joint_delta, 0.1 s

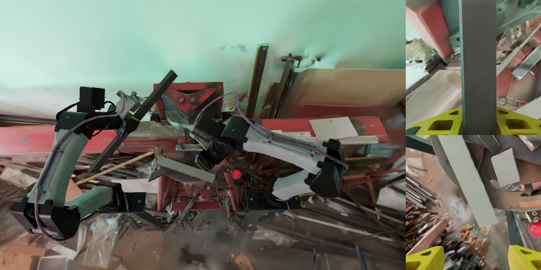R joints 63 77 69 -66 -5 19, 110 -55 177, 4 29 -96, 72 -67 -18, 46. L joints -8 59 62 -57 24 30, 246 208 236, 47 -48 -74, -72 -69 0, 16. Camera -183 -44 919, 47 1 -88, -2 -100 -2

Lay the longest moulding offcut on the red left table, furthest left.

R495548536509486421499 L587507481529592572484
